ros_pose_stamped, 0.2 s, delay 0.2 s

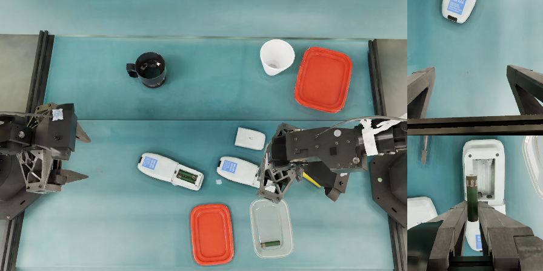R 14 -132 61, 3 3 -100, -95 32 -2, 9. L 10 240 157, 2 -46 -89, -100 -4 1, 66. Camera -144 7 835, 29 1 -96, 2 -100 0
right_pose: {position: {x: 0.0138, y: -0.1319, z: 0.0610}, orientation: {x: -0.582, y: 0.813, z: 0.005, w: 0.020}}
right_gripper: {position: 0.0090}
left_pose: {position: {x: 0.0098, y: 0.2405, z: 0.1568}, orientation: {x: 0.701, y: -0.672, z: 0.171, w: 0.167}}
left_gripper: {position: 0.0660}

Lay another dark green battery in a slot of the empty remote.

right_pose: {position: {x: 0.0118, y: -0.1260, z: 0.0591}, orientation: {x: -0.582, y: 0.813, z: 0.001, w: 0.002}}
right_gripper: {position: 0.0000}
left_pose: {position: {x: 0.0099, y: 0.2406, z: 0.1568}, orientation: {x: 0.701, y: -0.672, z: 0.172, w: 0.167}}
left_gripper: {position: 0.0665}
